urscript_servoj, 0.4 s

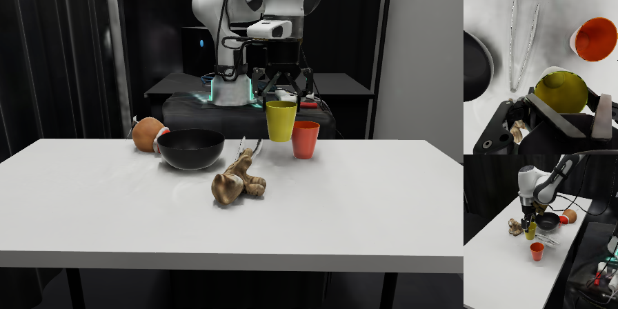R joints 9 11 7 -134 -7 145 19, 495 149 146, 1 0 -100, -4 100 0, 77. Camera 1425 80 373, -94 -5 -34, -5 100 -1
servoj([0.1577, 0.1933, 0.1228, -2.3357, -0.1160, 2.5253, 0.3311])
rq_move(25)

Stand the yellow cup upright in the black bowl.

servoj([0.0807, 0.1148, 0.0875, -2.3933, -0.0884, 2.5085, 0.1966])
rq_move(145)
